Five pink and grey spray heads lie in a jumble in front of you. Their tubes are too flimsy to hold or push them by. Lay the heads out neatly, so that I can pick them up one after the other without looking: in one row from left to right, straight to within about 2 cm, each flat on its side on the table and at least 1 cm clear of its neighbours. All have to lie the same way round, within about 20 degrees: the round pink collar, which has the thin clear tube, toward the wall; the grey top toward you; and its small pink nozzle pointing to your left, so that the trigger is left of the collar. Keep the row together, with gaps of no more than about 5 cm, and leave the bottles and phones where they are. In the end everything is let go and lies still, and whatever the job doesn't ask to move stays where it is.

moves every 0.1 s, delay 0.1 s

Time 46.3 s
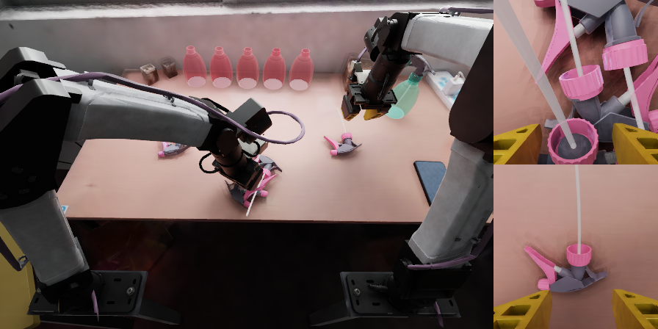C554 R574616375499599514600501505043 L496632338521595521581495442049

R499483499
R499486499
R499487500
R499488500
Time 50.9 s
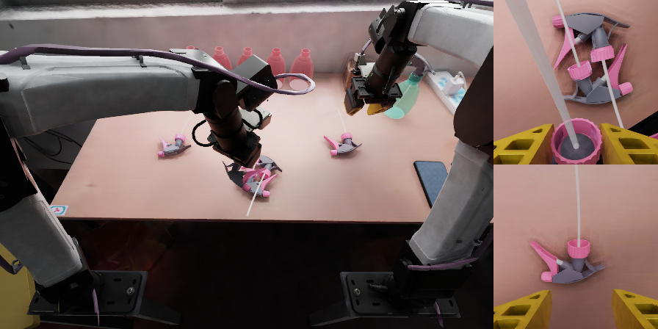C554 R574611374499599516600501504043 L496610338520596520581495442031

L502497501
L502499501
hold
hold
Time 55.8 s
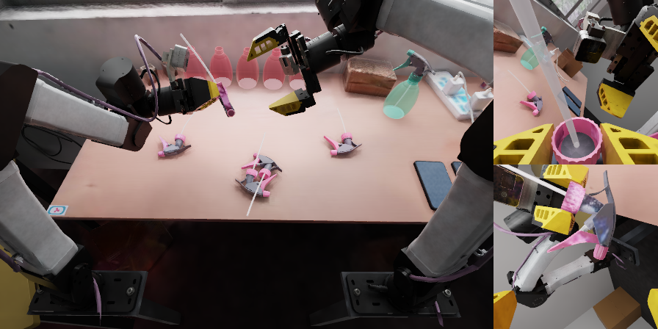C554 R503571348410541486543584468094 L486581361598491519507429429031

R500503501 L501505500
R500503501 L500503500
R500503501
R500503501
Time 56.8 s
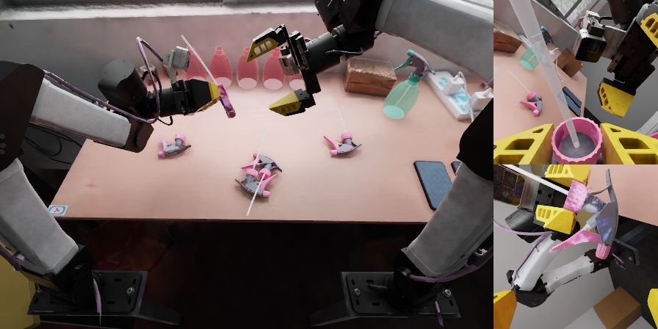C554 R503571349410541486543584468094 L486582361598490519506430429031

hold
hold
hold
hold
hold
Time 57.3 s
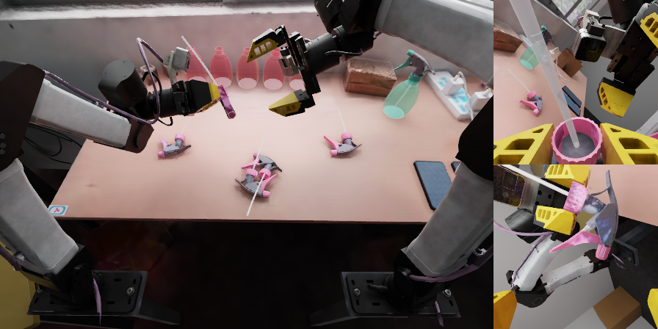C554 R503571349410541486543584468094 L486583361598491519506429430031

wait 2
R486506497
R475511494
R470515493
R471513494
R476506499502503501500
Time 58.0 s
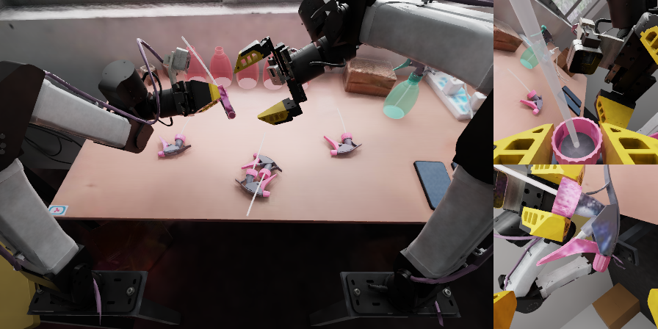C554 R495577346411542483545583467094 L486583361598491519506429430031

R480502500503504502500
R483501500503503502500
R486499499503503501500
R489496499503502502500
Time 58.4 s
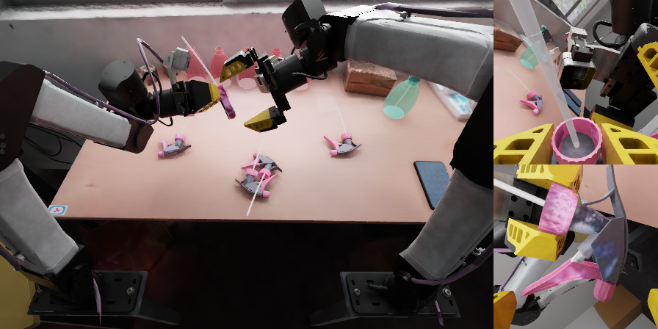C554 R490580346411542484545583466094 L486583361598491519506429430031

R490498498503502501500
R492499498
R491499497
R491500497
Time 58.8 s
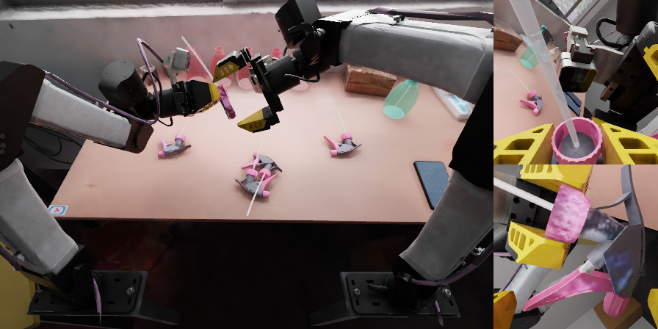C554 R487580346410542485544584467094 L486583361598491519507429430031

R494500498
R497499498
R499499499
hold
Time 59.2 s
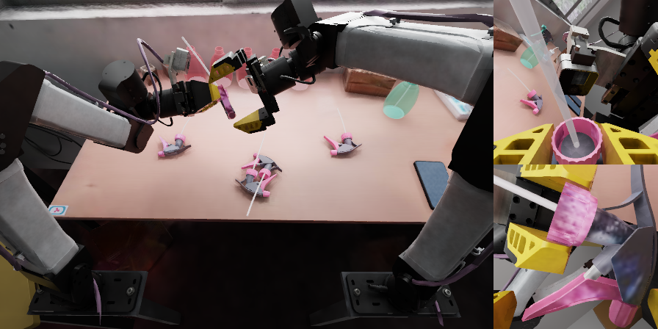C554 R485580346410542485544584468094 L486583361598491519507429430031

R499499498
R500499498
R500497498
R500495498
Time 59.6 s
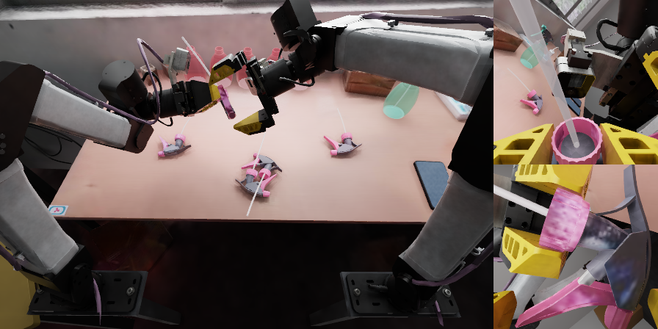C554 R485581346410542486544583467094 L486583361598491519507429430031

R500493499
R500495499
R500498499
hold
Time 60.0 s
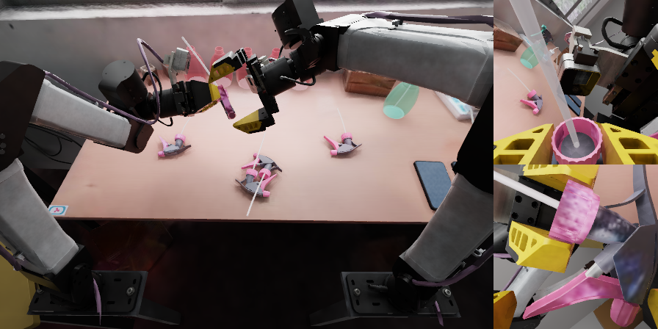C554 R485580345410541487543584468094 L486583361598491519507429430031

hold
hold
R500501500499500500460
R500500500499500500460
R500501500499500500460
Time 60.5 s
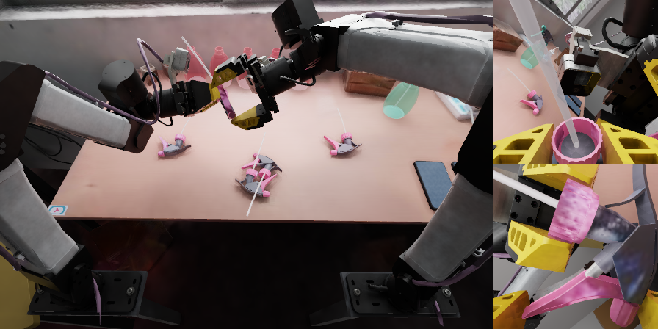C554 R485580345410542487544584468071 L486583361598491519507429430031

R500499500500500501460
R500499500500500501460
R500499500500500501460
hold
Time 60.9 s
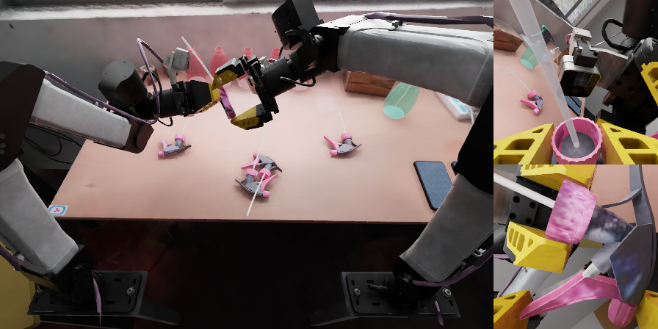C554 R485580345410542487544584467071 L486583361598491519507429430031

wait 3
L500499500500500500514
L500499500500500500512
L500499500500500500511
hold
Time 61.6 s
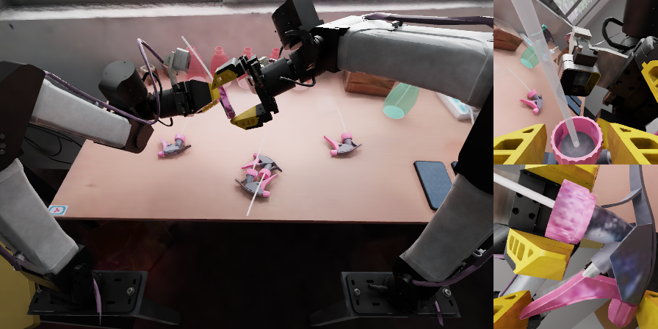C554 R485580345410541487543584468071 L486583361598491519507429430042

hold
hold
R506498501 L485501498500500501500
R511495502 L470502495499499503500
R513494501 L466503493499499503500
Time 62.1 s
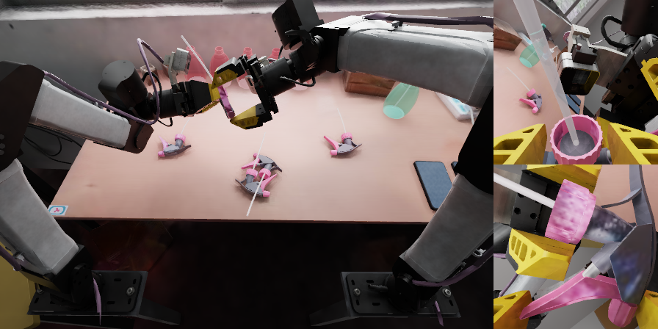C554 R485580345410541487543584467071 L485583360598491518507429430042

R522497505500504494490 L463504494498498506500
R530500508500507489490 L465506492497498508500
R531508512499511484490 L466509491496498509500
R530516514499514480490 L466511491495498510500
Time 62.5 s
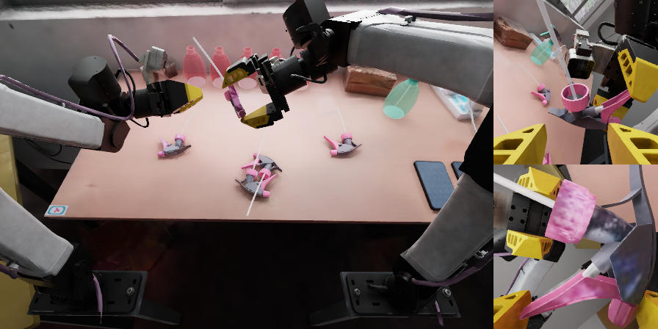C554 R492580347411545490545581464071 L473581359597496522513430429042

R527524514499516477490 L471516492493499509500
R526528515498518475490 L474518492492499509500
R527530516497519474490 L476515493493499508500
R528532517497520474490 L476510494495499507500
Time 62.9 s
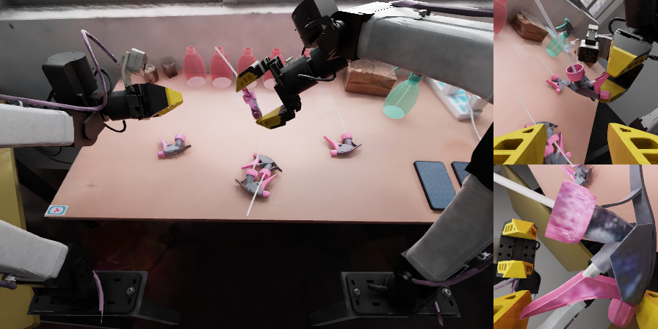C554 R499587351422563502555570454071 L462584356596507526523430433042

R529533517497520474490 L477507494496500506500
R529534517496521473490 L478506493496500506500
R530535517496521473490 L486505493496501504500
R530537516495521473490 L493503493497502501500
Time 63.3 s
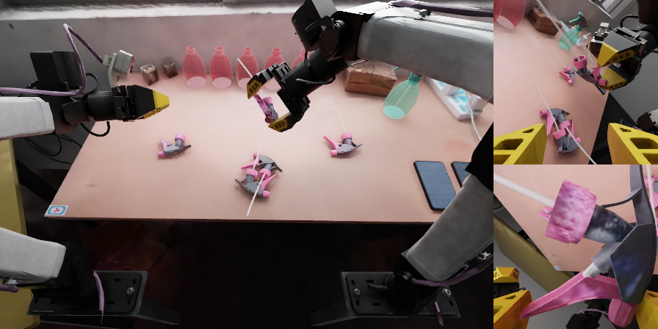C554 R507594355438578514559557443071 L455585356595514529531431435042

R529539517495521472490 L498502494497502500500
R528541517494521472490 L498499497
R529540517495520472490 L498497499
R530538516495520472490 L498495500
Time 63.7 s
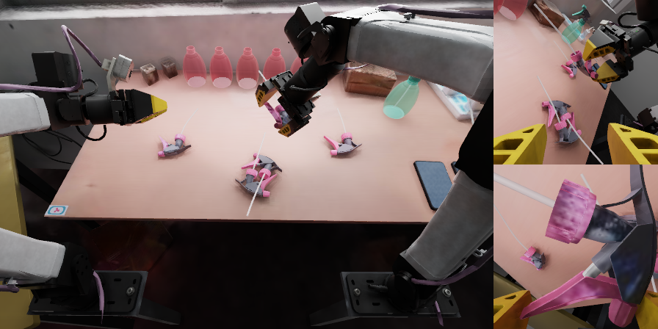C554 R513604359459589519558541430071 L455587354595516528531429436042

R531537516496521472490 L498495501
R531536515496521471490 L499497500
R531536513495521471490
R532536512495520471490
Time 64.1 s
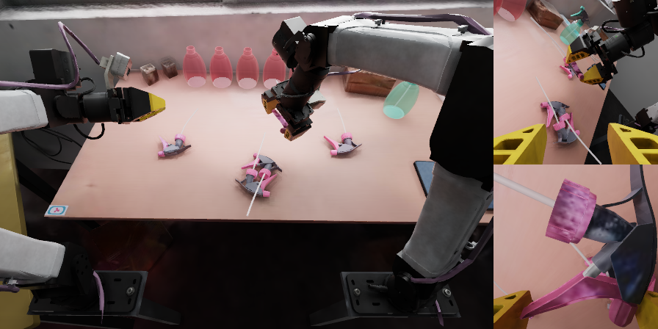C554 R519613364483596521552527419071 L455586355595515527530429436042

R532537510495520470490
R532538507495520470490
R529538504495519471490
R527535501496517473490
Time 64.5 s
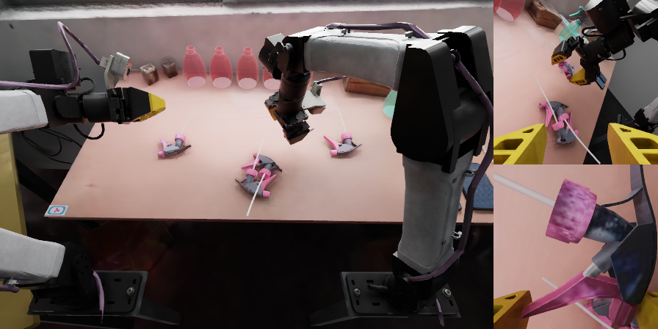C554 R524623368506598518541514410071 L455585354595515527529429436042

R525529499496514476490
R521524498497509481490
R518520497498506485490
R516518496498503488490
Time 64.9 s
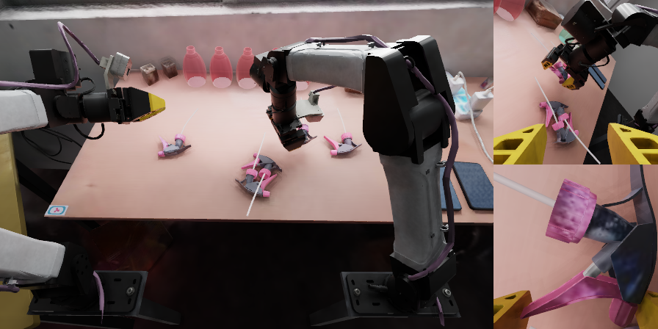C554 R527630369519597515532508406071 L455585354595515527529429436042

R514518495498502489490
R514521494497501490490
R514521494496501490490
R513522494496500490490
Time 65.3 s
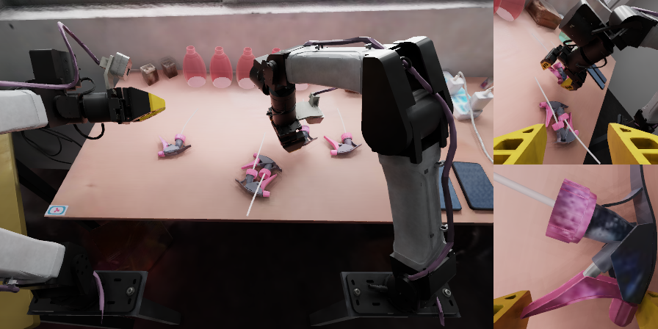C554 R527631369520597516531509405071 L455585354595515527529429436042

R513522494496500490490
R513521494496500490490
R513519494496500490490
R514517494496500490490
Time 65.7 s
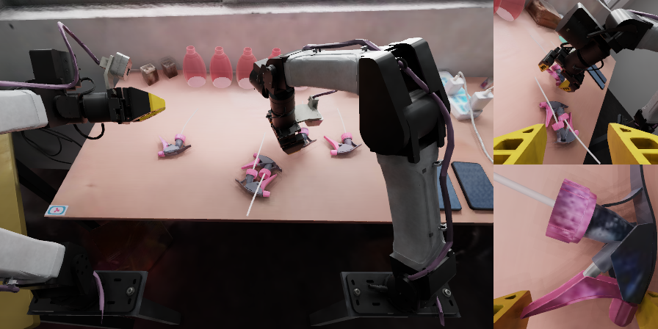C554 R527634370520597516531509405071 L455585354595515527529429436042

R514515493496500490490
R514514492496500490490
R514514492496500490490
R514514492496500490490
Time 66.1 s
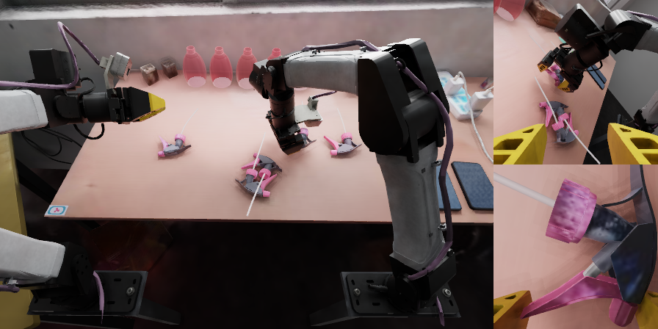C554 R527634370520597516531509405071 L455585354595515527529429436042

R513512493496500491490
R510508493497500493490
R506502495498500495490
R503499497
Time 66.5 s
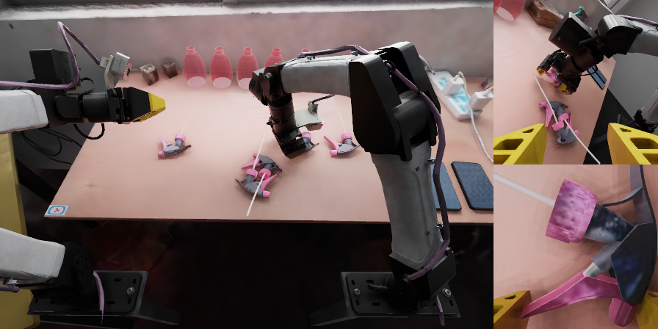C554 R530638368528595513532504405071 L455585355595515527529429436042

R501498499
hold
R499499501
R498499502
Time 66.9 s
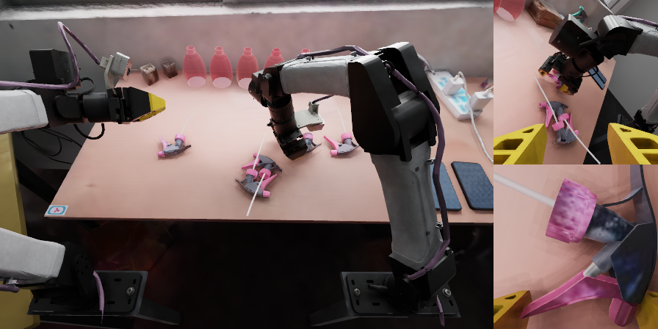C554 R531638367530595512532502405071 L455585355595515527529429436042

R498499502
R498499502
R498499502
R498499502
R499499502
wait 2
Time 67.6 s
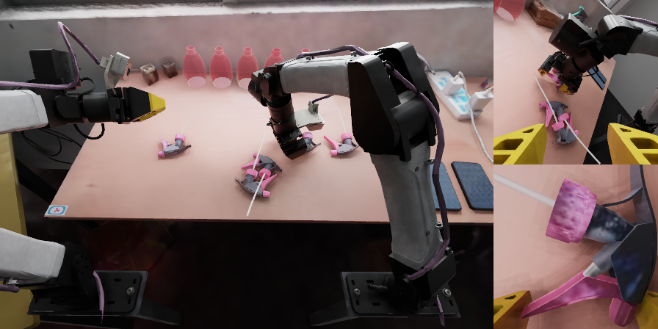C554 R531637368529595513532503405071 L455585355595515527529429436042

hold
hold
R500500500500500501519 L508504501495496503540
R500500500500500501519 L515509502489492507540
R500500500500500501517 L521513501485488510533
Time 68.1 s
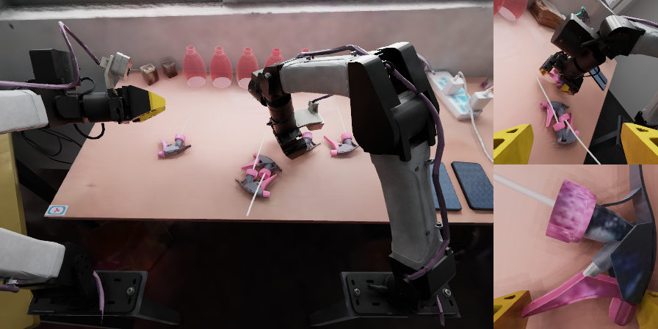C554 R531637368529595513532503405081 L455586355594517528531428438071

L523514499483486512513
L521515500481483512507
L518520501478481513500
R498494499 L517521502478481513500
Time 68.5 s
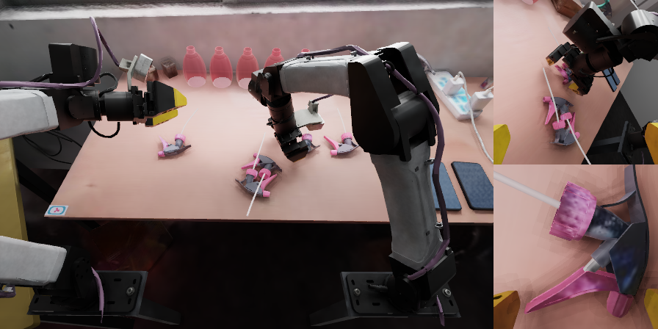C554 R531637368529595513532503405089 L465590355588533534546423455094

R497488499 L516519502479480514500
R496477498 L516515503480480514500
R496467498 L515516503480480514500
R498458494501496500500 L514518503479480514500
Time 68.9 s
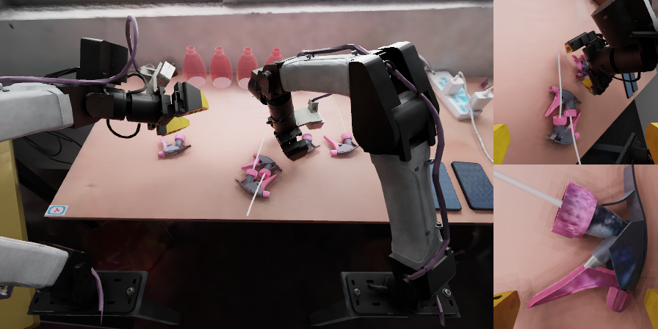C554 R530635368529595512532503405089 L472593355579549537559424474094

R500452489501491499500 L513523503478480515500
R510453485501484499500 L512526501477480515500
R518456484502478499500 L512525499477480515500
R526466483501475498500 L511524498478480515500
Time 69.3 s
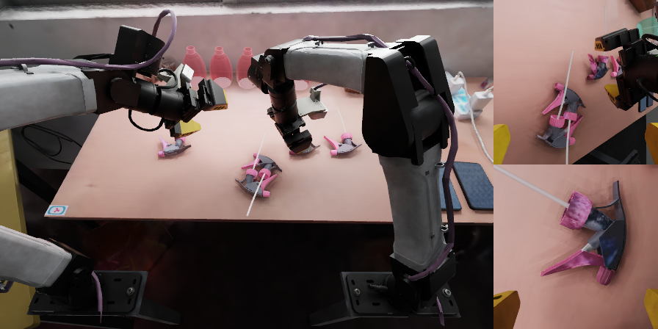C554 R531624365526595516542503409089 L480598357564567537572430501094

R527474487502473498500 L511523497478480516500
R529478494503473498500 L511523496478480516500
R529479495504472498500 L510523494478481516500
R527478496505471499500 L509524492478481517500
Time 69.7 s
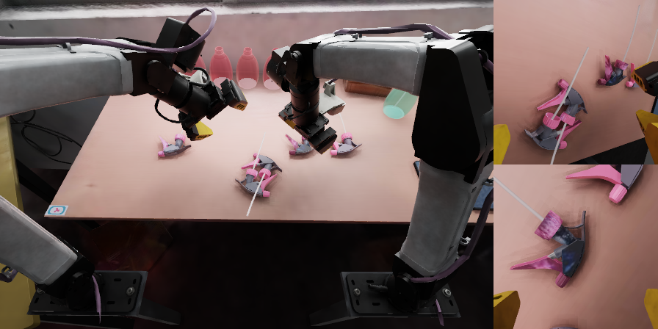C554 R540619359524595519560501420089 L487601358552579533577440522094

R526478496506471499500 L508524491478481517500
R525479496506471500500 L508524490477481518500
R523480495505470500500 L507524488477482518500
R514485499504478501500 L499520487482486515500
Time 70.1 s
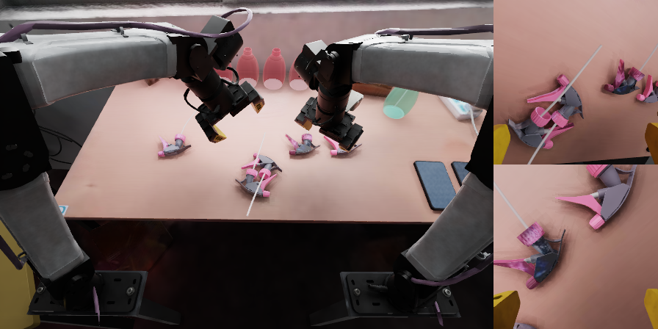C554 R551614355519594527580501440089 L497606360537590522578457546094

R511486499504479501500 L496519484483487514500
R510488499504480501500 L495517484484488514500
R512488496503480500500 L500515488485489514500
R509488499504485501500 L497515486488493512500
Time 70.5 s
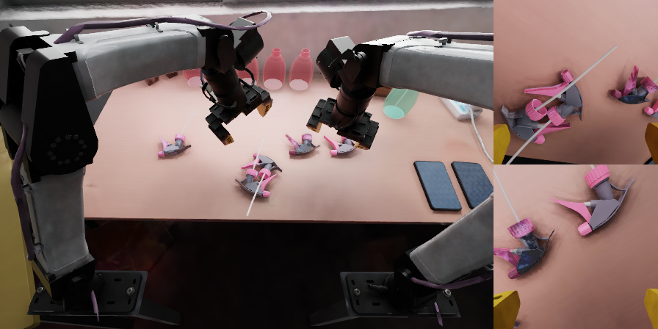C554 R556611352514595529589501455089 L500609360528595514575469559094

R505488501505487501500 L494514484488494512500
R504491500504488501500 L492512485489494511500
R506491500504489501500 L495510488490494510500
R506490500504490501500 L495512487491495510500
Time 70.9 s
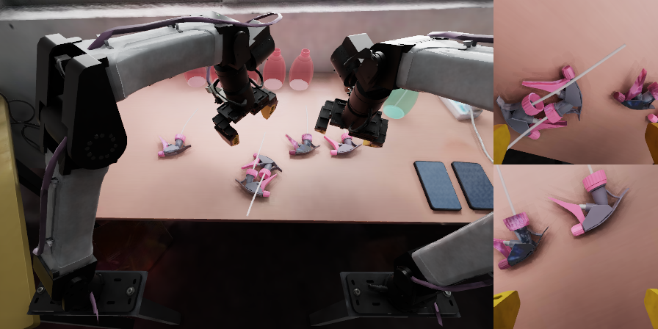C554 R559610352511595531594501465089 L502610360524597509573476565094

R505490500504491501500 L495512486490496511500
R505490500504491501500 L495512486490496511500
R505491500504491502500 L494511486491496510500
R503492501504493502500 L491511485492497510500
